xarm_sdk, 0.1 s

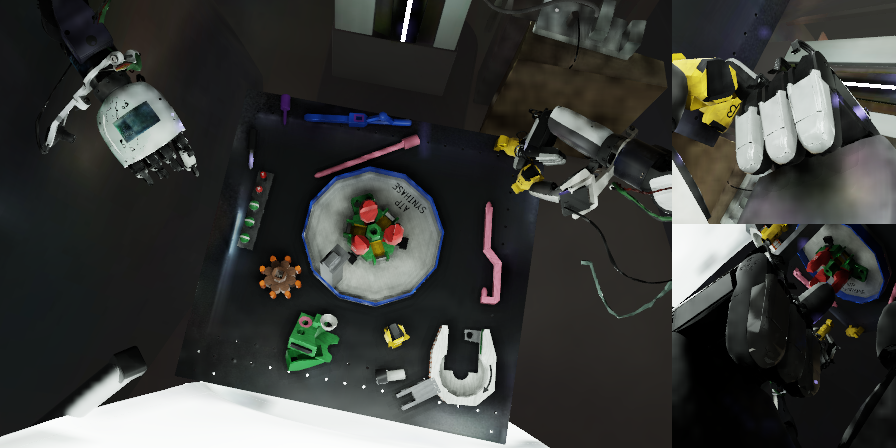R 427 -266 207, -16 43 -89, -74 -65 -18, 33, tips 19 102 73, 20 44 78, 16 74 8, 35 72 0, 52 73 -14. L 316 238 88, 23 -25 -94, -74 -68 0, 27, tips 33 -94 68, 30 -40 70, 21 -72 11, 36 -69 -3, 50 -67 -14. Camera 735 22 1182, -25 -5 -97, -22 98 0
right.set_servo_cartesian([427.2, -266.2, 206.7, -168.9, 24.8, -44.2])
right.set_gripper_position(297)
right.move_thumb(18.7, 101.6, 73.3)
right.move_index(20.0, 43.5, 78.0)
right.move_middle(15.9, 74.3, 8.5)
right.move_ring(35.2, 72.4, -0.4)
right.move_little(51.5, 73.1, -14.1)
left.set_servo_cartesian([316.2, 238.0, 88.4, -179.8, -19.8, -47.5])
left.set_gripper_position(240)
left.move_thumb(32.9, -94.3, 67.8)
left.move_index(30.2, -40.0, 69.8)
left.move_middle(20.5, -71.8, 11.5)
left.move_ring(35.6, -69.5, -3.0)
left.move_little(50.0, -67.5, -14.5)

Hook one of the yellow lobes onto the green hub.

right.set_servo_cartesian([427.1, -266.0, 206.4, -168.9, 24.7, -44.2])
right.set_gripper_position(353)
right.move_thumb(18.7, 101.5, 73.3)
right.move_index(20.0, 44.2, 77.8)
left.set_servo_cartesian([325.5, 233.8, 92.1, -179.4, -20.6, -45.8])
left.set_gripper_position(0)
left.move_thumb(32.9, -94.4, 67.8)
